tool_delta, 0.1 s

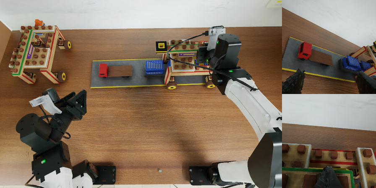R 251 572 432, -1 48 87, 100 -6 5, 0. L -229 550 212, 26 25 93, 83 -55 -9, 60. Camera 785, -1 93 36, 100 1 0

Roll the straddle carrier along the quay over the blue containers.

R492513499498498498500 L500500500500500500501
